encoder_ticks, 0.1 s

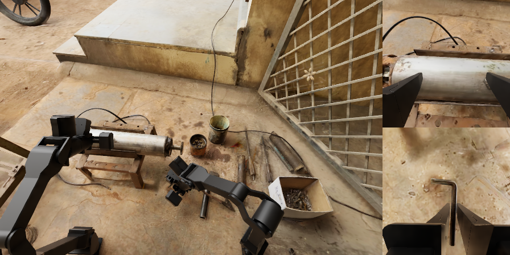R joints 49 99 59 -28 -3 -8, 240 -21 34, 20 32 -93, 84 -54 0, 7. L joints -1 69 73 -45 0 0, 346 302 272, 75 -2 -66, -3 -100 0, 86. Camera -68 -68 863, 62 0 -78, 1 -100 1
2604,3176,2717,1731,2010,1960,7,2033,2834,2876,1538,2053,2051,86

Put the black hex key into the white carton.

2601,3136,2699,1710,2005,1954,0,2033,2834,2876,1538,2053,2051,86
